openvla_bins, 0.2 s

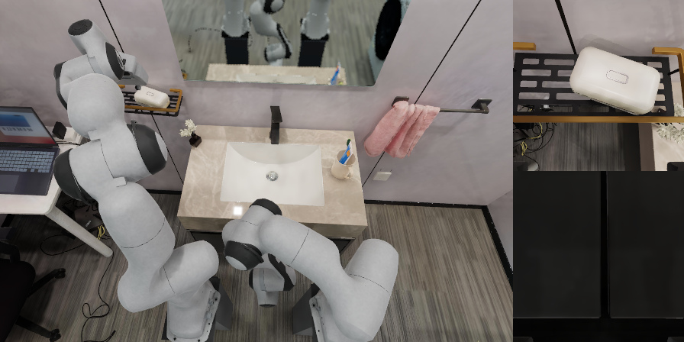R 62 330 1354, 6 -74 67, -100 -5 4, 73. L -481 -310 1070, 2 31 95, 100 5 -3, 78. Camera 1136, -1 -52 -85

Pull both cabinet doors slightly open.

128 124 131 128 128 128 242 128 128 128 128 128 128 255
